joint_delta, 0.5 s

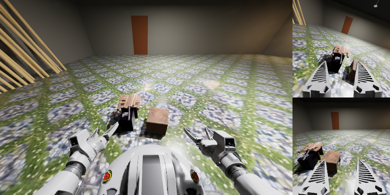R joints -126 4 12 -164 7 -21 7, 334 -277 533, 92 -2 -40, -2 -100 0, 119. L joints 121 -17 -11 -164 -18 28 -13, 345 265 540, 93 -1 -37, 11 -95 30, 119. Base. Camera 40 24 987, 81 0 -59, 0 -100 0

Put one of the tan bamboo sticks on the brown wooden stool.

R500500500500500500500499 L500500500500500500500499 B525499500
